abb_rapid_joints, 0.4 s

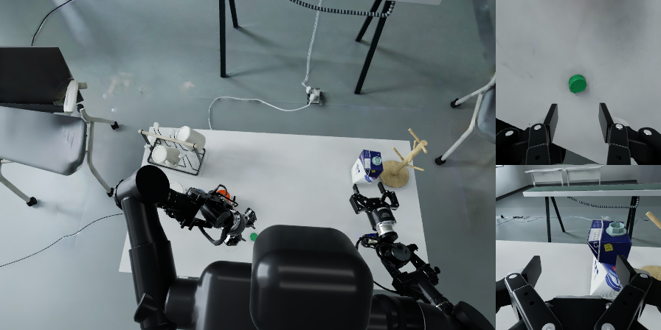R joints -4 -43 56 95 56 17 11, 422 -329 166, 96 18 -24, 17 -98 -7, 87. L joints -96 21 37 -107 -42 15 15, 252 71 85, 0 -34 -94, 78 -59 21, 50. Camera -9 49 1222, 42 3 -91, 5 -100 -1
T_ROB_R: MoveAbsJ [-4.4,-43.2,56.5,94.7,56.2,17.3,10.6], vmax, fine, tool0;
T_ROB_R: g_MoveTo 86.8;
T_ROB_L: MoveAbsJ [-95.8,21.1,37.4,-106.5,-42.1,15.2,14.7], vmax, fine, tool0;
T_ROB_L: g_MoveTo 49.7;

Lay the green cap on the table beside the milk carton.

T_ROB_R: MoveAbsJ [-3.7,-46.9,50.4,108.1,54.5,5.3,8.1], vmax, fine, tool0;
T_ROB_R: g_MoveTo 87.4;
T_ROB_L: MoveAbsJ [-98.7,44.8,45.0,-111.6,-29.5,-5.3,14.3], vmax, fine, tool0;
T_ROB_L: g_MoveTo 49.5;
